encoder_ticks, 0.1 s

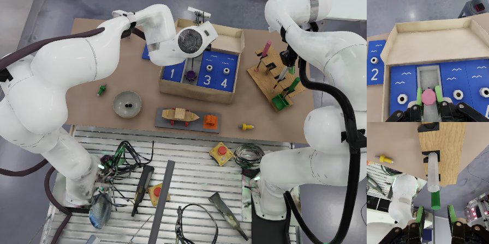R joints 11 -14 -4 -119 -12 79 -23, 364 -416 262, -42 -25 -87, 54 -84 -2, 41. L joints -37 -3 -13 -121 40 138 -68, 457 -28 227, 56 -3 -83, -9 -100 -2, 19. Camera -248 -25 1162, 37 1 -93, 8 -100 1
2175,1886,2002,693,1915,2947,1786,41,1629,2013,1897,669,2499,3613,1270,19

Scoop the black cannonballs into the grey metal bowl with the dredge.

2175,1886,2002,693,1915,2947,1786,40,1633,2026,1901,684,2498,3614,1280,0
